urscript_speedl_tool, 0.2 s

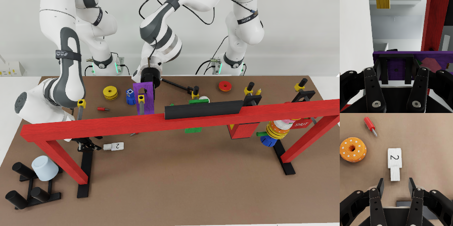R -293 820 426, 50 87 5, 10 0 -100, 51. L -62 571 435, 1 0 -100, 0 -100 0, 52. Camera 876, 1 81 58, 100 -2 0

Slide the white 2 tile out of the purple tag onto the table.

speedl(in_tool([0.000, 0.000, 0.000, 0.00, 0.00, 0.00]), a=5) # right
rq_move(104) # right
speedl(in_tool([0.002, 0.000, 0.016, 0.00, 0.00, 0.00]), a=5) # left
rq_move(221) # left
